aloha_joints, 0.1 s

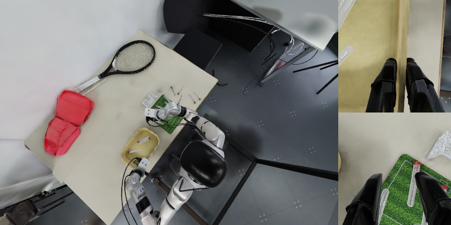R joints -62 -21 10 1 63 91 -31, 361 -45 79, 56 27 -78, 51 -86 7, 38. L joints -3 82 -5 -15 -23 7 -61, 210 190 50, 12 -54 -83, -99 -8 -9, 5. Camera 162 23 880, 15 -19 -97, -79 -61 0
[-0.054, 1.433, -0.094, -0.260, -0.408, 0.128, -1.071, 0.06, -1.083, -0.365, 0.170, 0.015, 1.098, 1.596, -0.540, 0.46]

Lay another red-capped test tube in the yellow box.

[-0.054, 1.433, -0.094, -0.260, -0.408, 0.128, -1.071, 0.00, -0.919, -0.351, 0.072, -0.011, 1.054, 1.443, -0.607, 0.49]
